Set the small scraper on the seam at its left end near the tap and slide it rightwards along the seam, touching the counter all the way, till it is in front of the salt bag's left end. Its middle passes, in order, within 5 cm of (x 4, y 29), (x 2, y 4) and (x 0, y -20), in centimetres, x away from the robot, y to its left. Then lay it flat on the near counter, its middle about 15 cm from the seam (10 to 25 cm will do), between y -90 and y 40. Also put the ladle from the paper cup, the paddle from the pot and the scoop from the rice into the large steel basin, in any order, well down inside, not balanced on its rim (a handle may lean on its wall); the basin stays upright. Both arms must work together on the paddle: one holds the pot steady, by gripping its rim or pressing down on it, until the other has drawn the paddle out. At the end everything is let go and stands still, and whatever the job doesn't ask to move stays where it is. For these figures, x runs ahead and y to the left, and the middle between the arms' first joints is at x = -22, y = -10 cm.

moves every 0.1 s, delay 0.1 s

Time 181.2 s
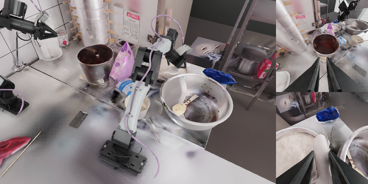C545 R570660461563574523543490410036 L399617468581548533538499407015

R517439474514489494490
R513446476513487495490
R507449488512489494490
R507451485512488494490
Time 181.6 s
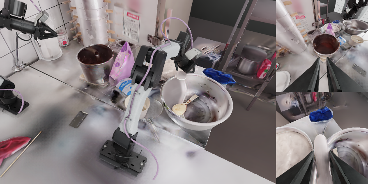C545 R576657447559576528550494414036 L399617468581548533538499407015

R509450483512488494490
R510451474511487495490
R510448483511490493490
R510452483511489493490
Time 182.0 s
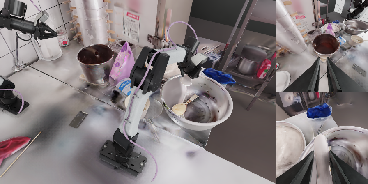C545 R580657436553578533556497417036 L399617468581548533538499407015

R508459482510487493490
R506464479509486494490
R510469475508490493490
R512472477509493492490
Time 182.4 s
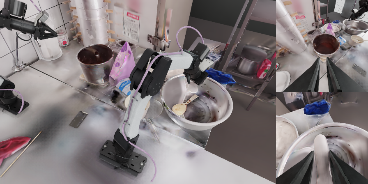C545 R583659426547580537562499422036 L399617468581548533538499407015

R510476479508495491490
R507471490509496490490
R509474493509497490490
R511477494509498489490
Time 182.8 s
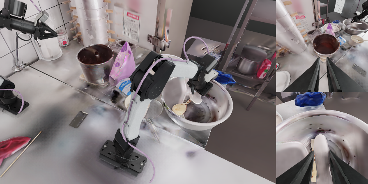C545 R585666417544582537564501423036 L399617468581548533538499407015

R513485489508499489490
R512479493508499489490
R512482497508499489490
R513487502508499488490
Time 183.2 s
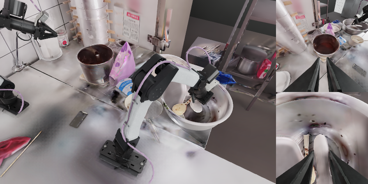C545 R586673410543583536562501422036 L399617468581548533538499407015

R512490502508499489490
R511497504507499489490
R512499508507498489490
R511500511507498490490
